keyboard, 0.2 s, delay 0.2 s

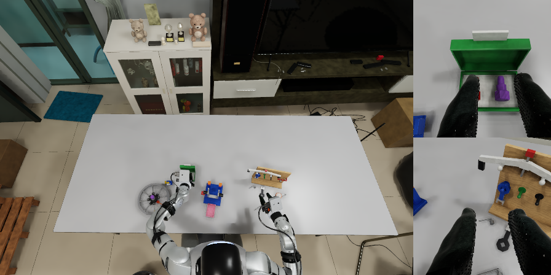R 279 1008 248, -26 38 89, 96 -1 29, 28. L -104 1093 389, 4 54 84, 100 0 -5, 29. Camera 1169, 0 87 49, 100 0 0

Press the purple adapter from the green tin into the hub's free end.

L> d3 f8 s5 k2 x5
